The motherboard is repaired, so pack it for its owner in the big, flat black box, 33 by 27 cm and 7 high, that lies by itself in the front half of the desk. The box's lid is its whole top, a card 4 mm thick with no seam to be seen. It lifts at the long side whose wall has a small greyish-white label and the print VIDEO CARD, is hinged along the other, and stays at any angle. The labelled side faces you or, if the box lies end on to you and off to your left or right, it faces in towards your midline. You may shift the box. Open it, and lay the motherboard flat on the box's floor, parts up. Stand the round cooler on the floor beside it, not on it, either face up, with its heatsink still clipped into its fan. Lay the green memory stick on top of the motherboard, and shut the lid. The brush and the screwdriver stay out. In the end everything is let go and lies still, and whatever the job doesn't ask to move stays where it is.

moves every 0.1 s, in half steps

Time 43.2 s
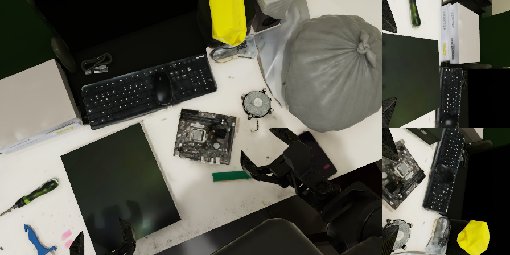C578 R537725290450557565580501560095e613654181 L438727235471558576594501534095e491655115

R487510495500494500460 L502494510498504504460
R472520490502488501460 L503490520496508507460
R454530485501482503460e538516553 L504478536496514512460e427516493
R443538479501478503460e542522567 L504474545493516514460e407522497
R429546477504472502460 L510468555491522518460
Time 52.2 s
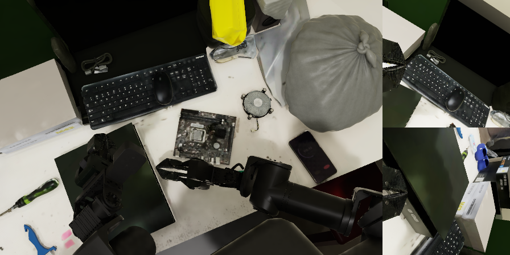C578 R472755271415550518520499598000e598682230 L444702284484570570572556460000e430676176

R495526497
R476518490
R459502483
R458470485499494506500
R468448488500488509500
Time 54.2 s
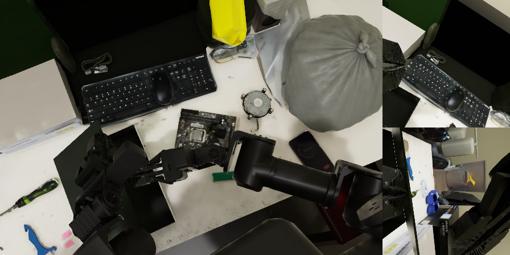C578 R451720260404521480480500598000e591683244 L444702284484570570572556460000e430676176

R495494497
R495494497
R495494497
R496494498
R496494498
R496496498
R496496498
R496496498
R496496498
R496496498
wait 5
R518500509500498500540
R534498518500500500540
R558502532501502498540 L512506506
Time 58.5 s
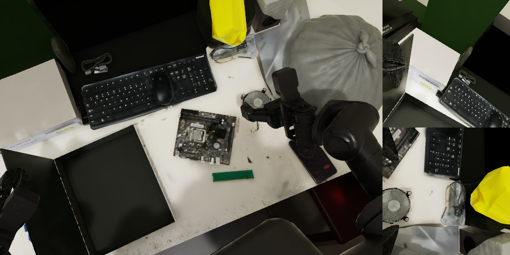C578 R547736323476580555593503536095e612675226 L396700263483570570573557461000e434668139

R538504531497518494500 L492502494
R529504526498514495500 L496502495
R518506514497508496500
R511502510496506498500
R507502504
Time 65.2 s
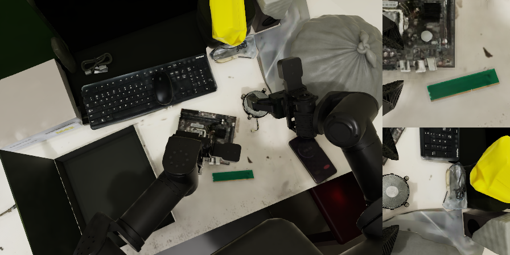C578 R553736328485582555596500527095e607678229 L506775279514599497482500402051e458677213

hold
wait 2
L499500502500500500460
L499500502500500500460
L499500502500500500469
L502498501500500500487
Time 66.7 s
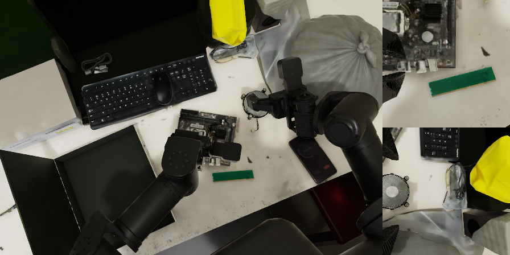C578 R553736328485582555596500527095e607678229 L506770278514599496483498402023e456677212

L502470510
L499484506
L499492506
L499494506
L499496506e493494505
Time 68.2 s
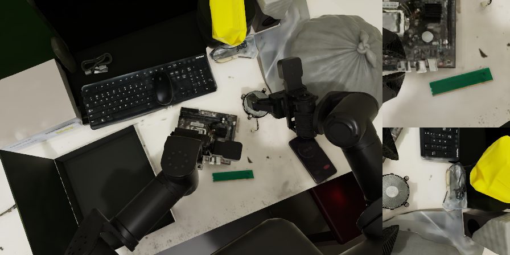C578 R553736328485582555596500527095e607678229 L506767278514599496483499401023e454676213

L500460504
L497438505
L494424503503498499490
L469424495504490500490
L447430486503486499490
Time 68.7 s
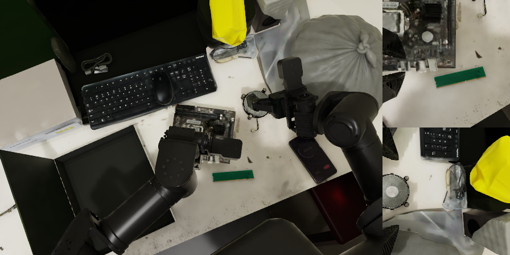C578 R553736328485582555596500527095e607678229 L502752276514599497487499401023e446674210

L418462471501478498490
L401486464503472499490
L392500455502470501490e431492428
L397500455500472500490e438488429
L396500457500472500490
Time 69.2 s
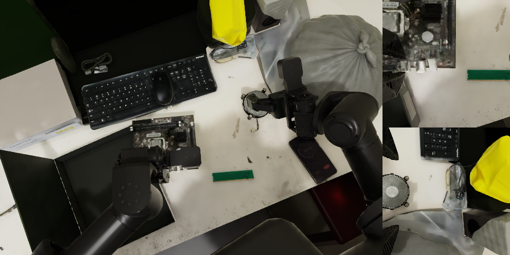C578 R553736328485582555596500527095e607678229 L477749267514599501511499401023e430672195

L394500456502472501490
L395500455500472500490
L395500455501470498490
L396506457503470499490
L399512456500472500490
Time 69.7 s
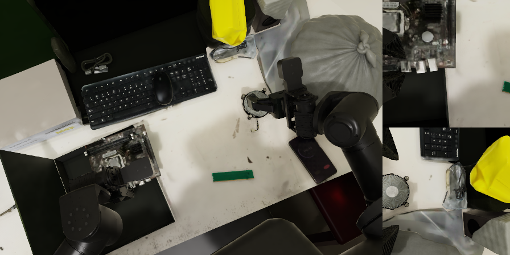C578 R553736328485582555596500527095e607678229 L450750255514599505536500407023e420668177

L432540469499482502490
L462566487501490503490
L492578489
L498576495
L501560498
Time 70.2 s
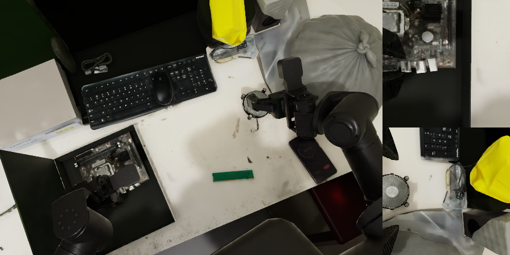C578 R553736328485582555596500527095e607678229 L443766253513599506542500409023e422670173

L502546496
L501532498
L503526499
L503516499
L503510499
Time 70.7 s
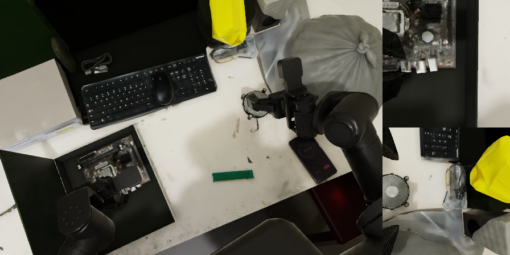C578 R553736328485582555596500527095e607678229 L443773252513599506542500409023e425672174

L502504501
hold
hold
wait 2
L502502501501502498514
L502502501501502498513
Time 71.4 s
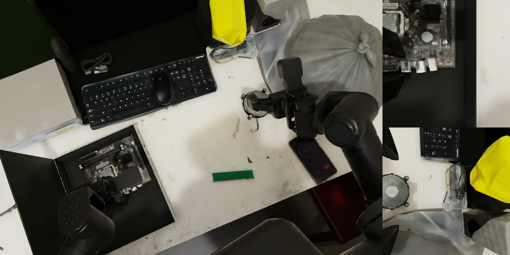C578 R553736328485582555596500527095e607678229 L444774253513599506542500409025e425672174

L496502498500500500510
L496500498
L497486496
L497472496
L495440497
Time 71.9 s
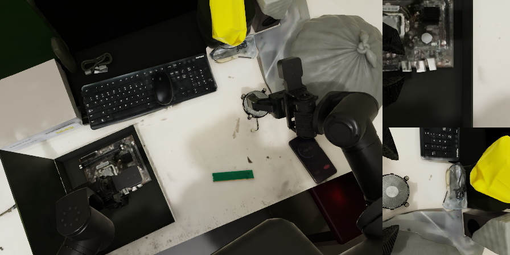C578 R553736328485582555596500527095e607678229 L444771253514599506541500409035e424671174

L494414499
L493410505
L495422504
L495444502
L495462502
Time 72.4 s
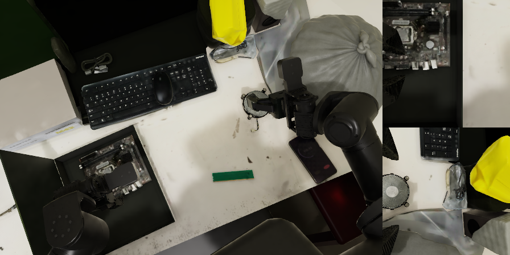C578 R553736328485582555596500527095e607678229 L444751253514599506541500409035e418666171

L494482499
L496492500
L495498497
L495500497
L495500497
L496500498
L496500498
L496500498
L496500498
L496500498
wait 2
L515504501500500500515
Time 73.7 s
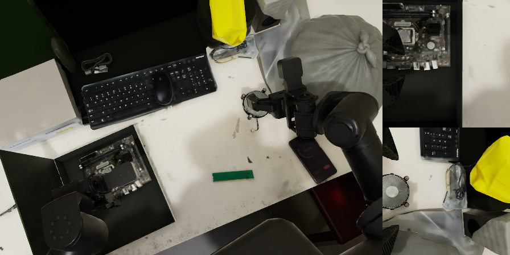C578 R553736328485582555596500527095e607678229 L443750253513599507542500409036e418666172

L531506505498502499515
L562512507500508496511
L570514512502510496500
L587520511500510496500
L596520511501510494500
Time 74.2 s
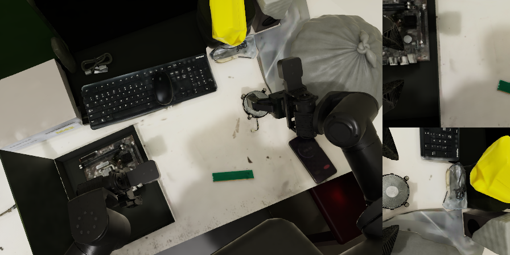C578 R553736328485582555596500527095e607678229 L460753255516598506536500407049e424671177

L604522511501512494500
L605522514501512494500
L610522514501514494500
L606522517501512494500
L607524515501512494500
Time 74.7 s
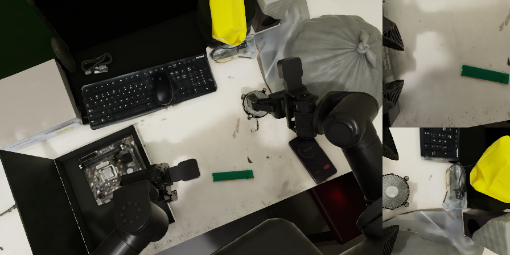C578 R553736328485582555596500527095e607678229 L486758259522597505526499403049e436678186

L607522515503512495500
L610522514503514495500
L610522514501514494500
L603522515500512496500
L598520515502512496500
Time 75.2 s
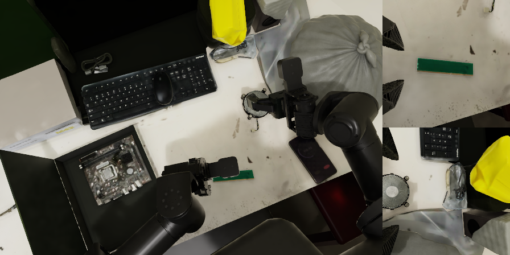C578 R553736328485582555596500527095e607678229 L512764263527596504515499401049e451683195

L587516511502510496500
L572516508500508496500
L556512504500506496500
L546510503499506497500
L534508500
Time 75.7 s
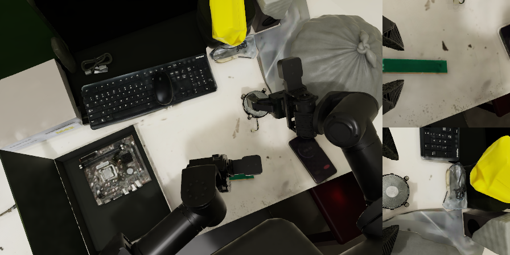C578 R553736328485582555596500527095e607678229 L527767265529596502509500400049e461684200

L522504500
L511502501
L505502498
L504502497
L504500497
L504500497e493498505
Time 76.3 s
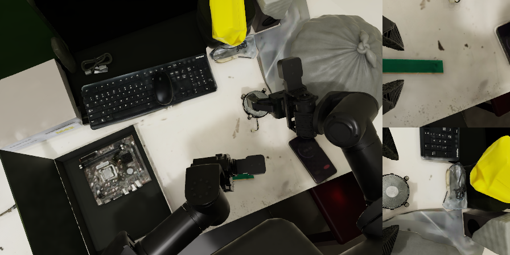C578 R553736328485582555596500527095e607678229 L529767265530595502509499400049e463683201

L504500497
hold
hold
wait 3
L500520500
L500542500
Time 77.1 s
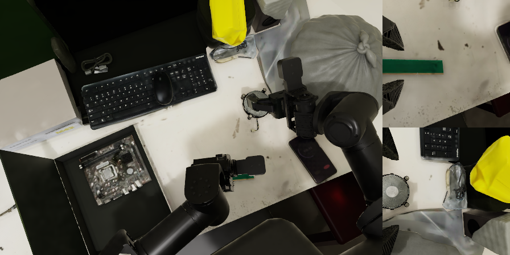C578 R553736328485582555596500527095e607678229 L529768266530595503509500400049e462683202

L502546496500502500500
L505538496
L504528497
L504522497
L504514497
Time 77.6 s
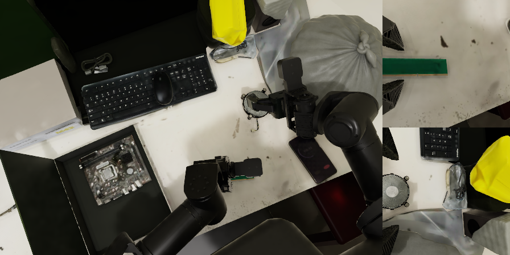C578 R553736328485582555596500527095e607678229 L529778265529596503508500400049e465683202

L504508497e497496510
L505504498e495496509
L496502503
hold
hold
hold
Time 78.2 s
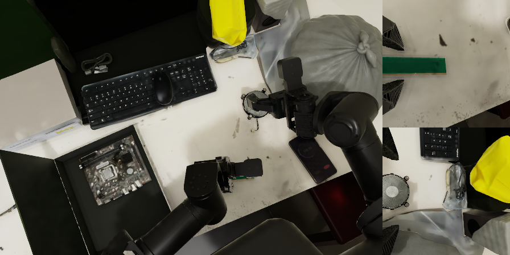C578 R553736328485582555596500527095e607678229 L529778265530595502508500400049e464683203

L500502500500500500468
L500502500500500500468
L500500500500500500476
L502500501500500500488
L502496501500500500488
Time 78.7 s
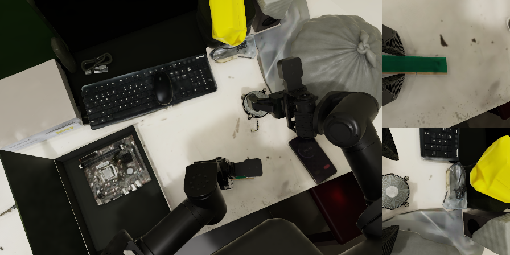C578 R553736328485582555596500527095e607678229 L529779265530595503508500400030e464683203

L500492500500500500488
L503474499
L501460498
L504464502
L501474503e486494511
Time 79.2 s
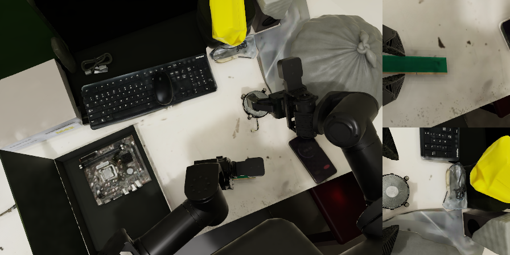C578 R553736328485582555596500527095e607678229 L529772265530595502508500400030e462683203

L500488500e488494510
L500494504
hold
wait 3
R500534500 L503480499
R500568500 L500462500
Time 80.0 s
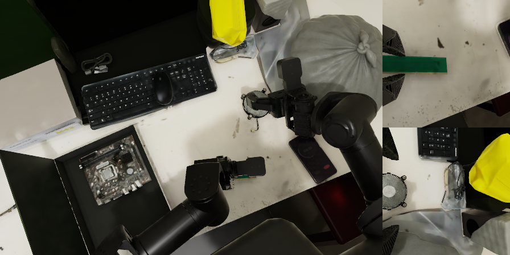C578 R553740329484581556596500527095e607678229 L529769265530595502508500400030e460682204

R501586489 L496442503
R501582489 L490432502500498500490
R500570491 L466434505501492498490
R502560492 L438440506503486499490
R500544496 L405468509502478501490
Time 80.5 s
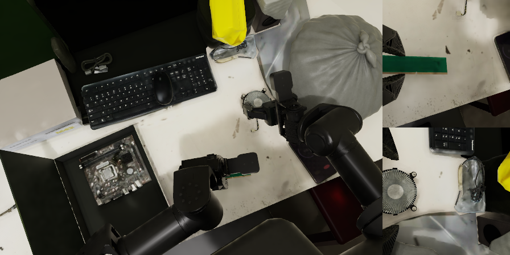C578 R553757328485582555596500527095e607678228 L520754265530595504515500401030e451680202

R498534499 L393488510500476500490
R497522501 L385502505500474500490
R498514499 L387502504500472500490
R498506499 L388502503500472500490
L387502504500474500490
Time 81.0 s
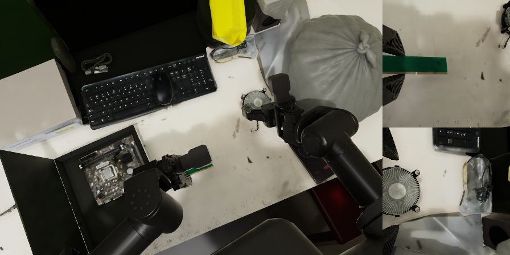C578 R553761327485582555596500527095e607678228 L492754267527596511538500407030e438678191

L388502503500474500490
L387502504500472500490
L388502503501472498490
L385502504500474500490
L382504502500474500490
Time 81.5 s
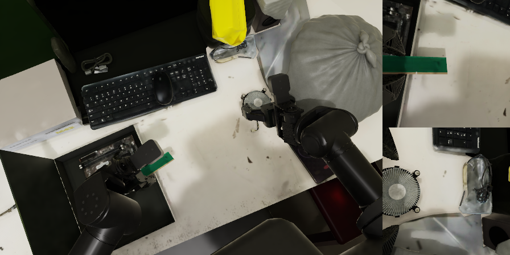C578 R553761327485582555596500527095e607678228 L463754268525595517558500419030e430675181

L383504504500472500490
L380504501499472502490
L384504503499474502490
L402526503500478500490
L420548501502482501490
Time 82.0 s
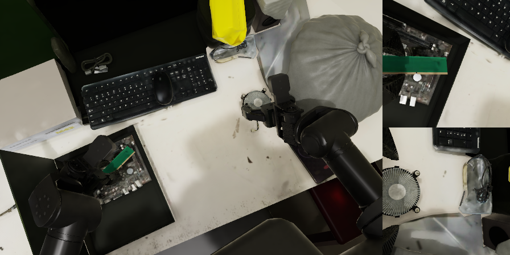C578 R553761327485582555596500527095e607678228 L436757270520595523574501433030e426673177

L460566495500490500490
L489572494
L503562495
L501550494
L504536497
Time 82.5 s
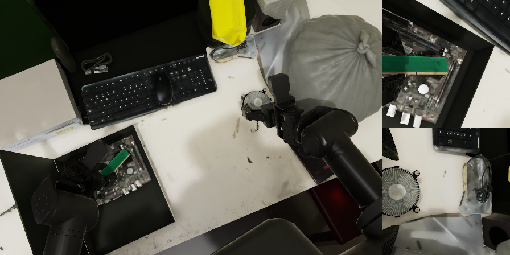C578 R553761327485582555596500527095e607678228 L433770269519595523576501435030e430676178

L504528497
L503518499
L500510500
L502504501
hold
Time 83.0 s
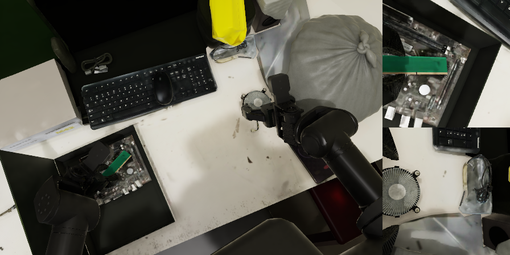C578 R553761327485582555596500527095e607678229 L433775269519595523576500435030e431676179

hold
hold
R499520502 L502502501500500500514
R500540504 L502504501500500500510
R500546500 L500502500500500500508
R498540499 L500498500
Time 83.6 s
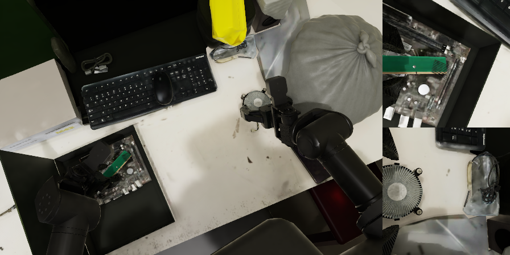C578 R553767328484582555596500527095e605679229 L433775269519595523576500435039e431676180

R501530498 L500484500
R501524498 L500470500
R502514501 L498436499
R502510501 L496408498
R502504501 L494406503
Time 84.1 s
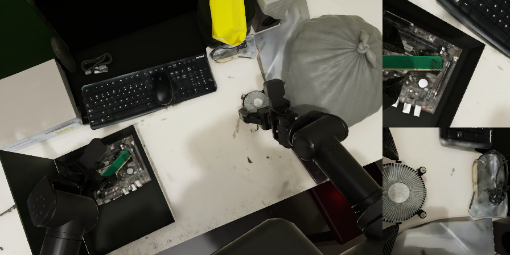C578 R552773328484582555596500527095e604680230 L434763268520595522576499435039e428674177

L495418504
L495440504
L494458503
L495480502
L495492502
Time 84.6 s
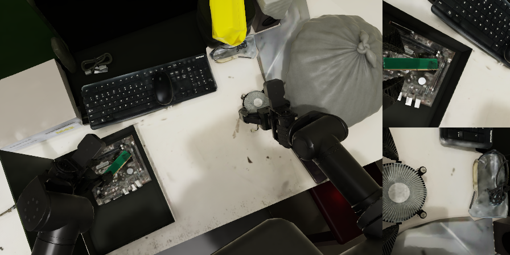C578 R552773328484582555596500527095e603680230 L434750269520595523576500435039e423671176

L496498500
L496498498
L496498498
L496498498
L495498497
L495498497
L496500498
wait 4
R500500500500500500479
R500500500500500500479
R500500500500500500483
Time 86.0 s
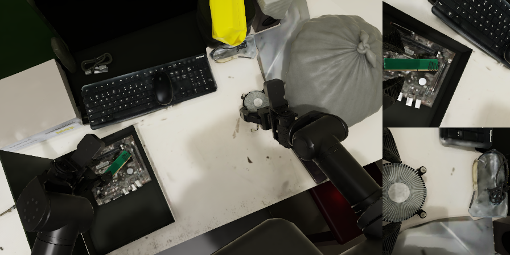C578 R553773328485582555596500527086e603680230 L433750269520595523576500435039e423671176

R500500500500500500489
R500500500500500500489
R500500500500500500489
R500496500
R500492500
R498476499
R498458504
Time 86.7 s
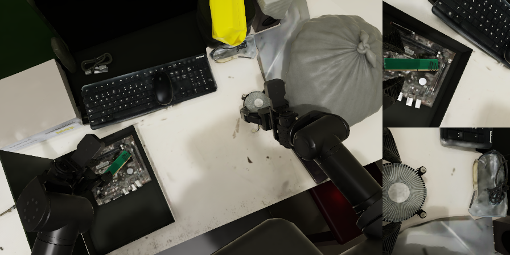C578 R553770327485583554596500527086e604680230 L433750269520595523576500435039e423671176

R499460506
R499470506
R497486501
R498494504
hold
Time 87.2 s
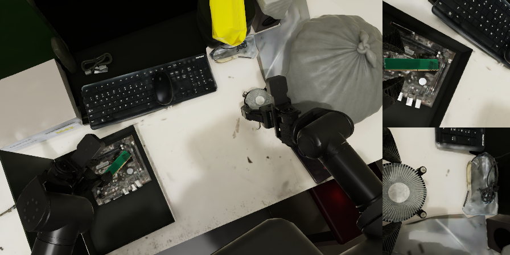C578 R553766328485582555596500527086e606679229 L433750269520595523576500435039e423671175

hold
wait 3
R497480501 L494482499504498502460
R498462499 L488466496507496504460
R497438501 L482444495512496506470
R496426498502498501490 L481434493514496507490
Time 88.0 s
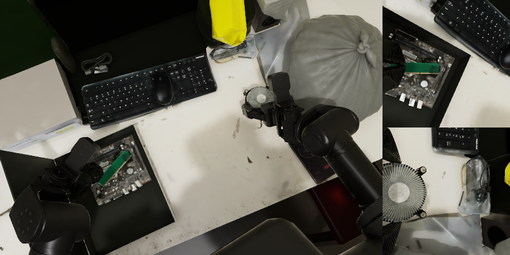C578 R552757327485582554596500527086e607678229 L431742268516594529578506437000e422669171

R476422485502488501490 L475420492518496509500
R462426469503480499490 L473410491520494508500
R439456448502472501490 L470402489522494509500
R424484434500464500490 L471400487522494509500
R415502420498460499490 L472400485521494511500
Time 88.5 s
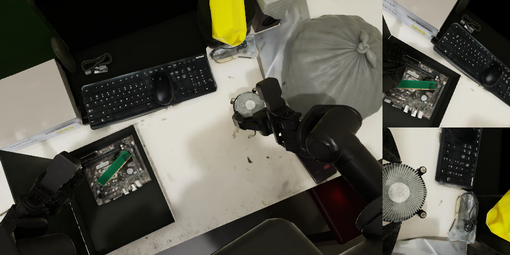C578 R540746318474582551589500545086e612676228 L424720266507589545579522443000e419664159

R414502422501460498490 L472398485521492511500
R414502422500460500490 L471398487522492509500
R412500423500460500490 L468396488522494509500
R413498428502462501490 L462402482521494511500
R411496424502460501490 L458406481521494511500
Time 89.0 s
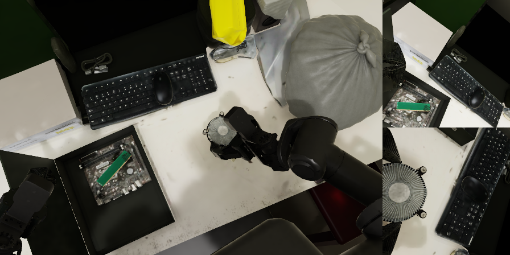C578 R517747296457582538566500575086e613674235 L414692262495578562580541455000e421660146

R412496427502460501490 L435444469512496506500
R411496429502460501490 L414478457505498503500
R411496429500460500490e461516536 L401502451
R412496427500460500490e454518537 L405508453
R407494427501462503490 L419508460
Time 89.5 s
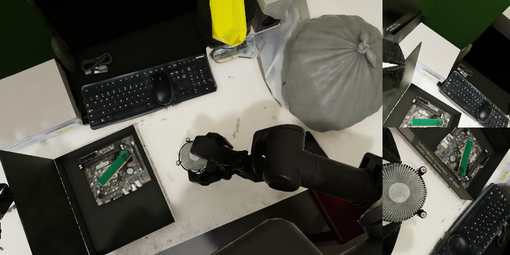C578 R498747279448582522538500592086e606677244 L396687253493575566579545457000e428660136

R409496428501462503490 L430506466
R409496428502462501490 L448504475e500490487
R408494430502460501490 L458502481e497488489
R405494428501460503490 L472500488
R407494431504462502490 L484502492
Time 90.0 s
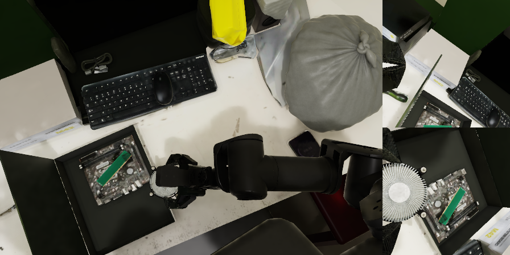C578 R477748259443582502505501600086e591680255 L383688247492575566579545459000e429659133

R409494428502460501490 L495502497
R407492427501460503490
R412504436503464504490
R418514437504464502490
R449542460503478499490
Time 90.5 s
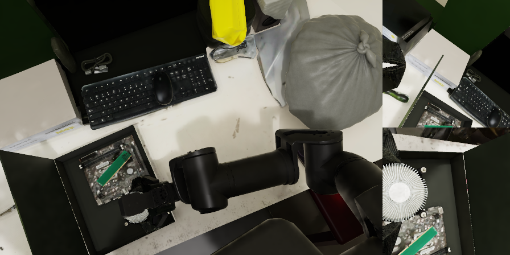C578 R455751240445582483470500595086e568678263 L382688247492575565579545458000e429659133

R472564485502490501490
R496580495
R502576496
R501558494
R502546492
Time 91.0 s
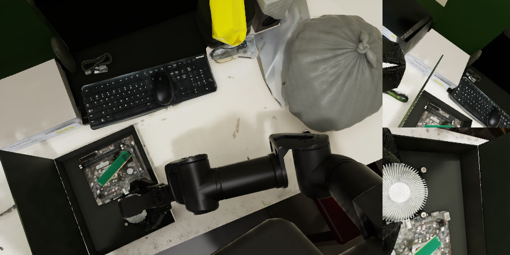C578 R453767240445582482468500595086e563679261 L382688247492575566579544458000e429659133

R499530493
R498522495
R497514494
R497510494
R497502492
